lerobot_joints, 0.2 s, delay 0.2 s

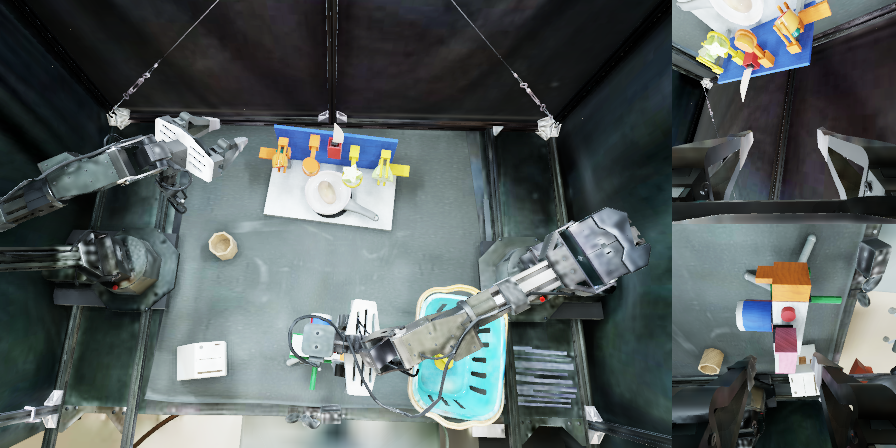R joints 27 5 -1 -15 63 36, -172 -26 227, 3 45 -89, -100 7 0, 45. L joints 25 -35 30 25 45 140, 205 187 336, 58 -56 -59, 61 78 -14, 61. Camera -192 -20 1043, 30 0 -95, 3 -100 1
{"right_j1.pos": 26.6, "right_j2.pos": 4.8, "right_j3.pos": -1.4, "right_j4.pos": -15.4, "right_j5.pos": 62.6, "right_j6.pos": 36.1, "right_grip.pos": 74, "left_j1.pos": 24.9, "left_j2.pos": -34.9, "left_j3.pos": 30.4, "left_j4.pos": 24.6, "left_j5.pos": 45.2, "left_j6.pos": 139.6, "left_grip.pos": 99}

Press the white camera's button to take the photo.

{"right_j1.pos": 27.6, "right_j2.pos": 5.2, "right_j3.pos": -1.6, "right_j4.pos": -15.2, "right_j5.pos": 63.2, "right_j6.pos": 36.3, "right_grip.pos": 75, "left_j1.pos": 25.1, "left_j2.pos": -33.8, "left_j3.pos": 29.2, "left_j4.pos": 24.7, "left_j5.pos": 44.5, "left_j6.pos": 138.9, "left_grip.pos": 100}
